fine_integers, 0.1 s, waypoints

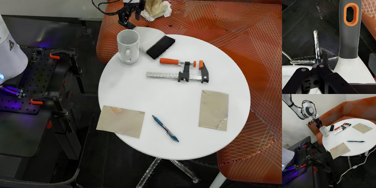R 399 371 58, -2 1 -100, 62 78 0, 65. Camera 557 -610 931, -7 56 -82, 99 12 0
39900,37075,5795,-10297,-29482,-44,6499

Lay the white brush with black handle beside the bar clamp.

40028,37031,6087,-10064,-29766,-13,6422
